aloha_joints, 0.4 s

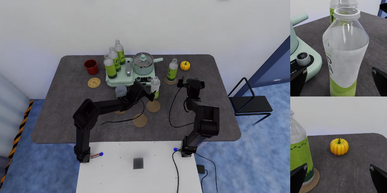R joints -10 86 37 39 0 0, 440 -381 167, 96 -17 -23, -18 -98 0, 87. L joints -46 113 69 26 -1 -1, 395 -109 142, 66 -68 -32, -71 -70 0, 88. Camera -198 -42 977, 53 -3 -85, -5 -100 0
[-0.799, 1.976, 1.212, 0.448, -0.014, -0.015, 1.00, -0.169, 1.508, 0.642, 0.673, 0.004, -0.003, 0.99]

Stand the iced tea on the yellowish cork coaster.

[-0.806, 2.000, 1.232, 0.447, -0.013, -0.008, 1.00, -0.169, 1.507, 0.642, 0.673, 0.003, -0.003, 1.00]
